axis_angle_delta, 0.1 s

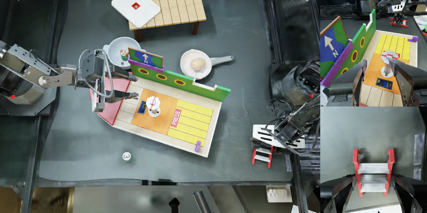R -207 -330 16, -17 3 -99, -24 -97 2, 57. L -60 87 193, 3 -94 -34, -100 -4 1, 35. Camera -313 20 825, 30 -1 -95, 0 -100 1

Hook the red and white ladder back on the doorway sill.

right position: 0.0 0.0 1.2; rotation: 0.46 0.48 -0.75 0.1; gripper: 4.2
left position: 0.0 0.0 0.0; rotation: -0.23 0.44 -0.86 0.1; gripper: 3.5
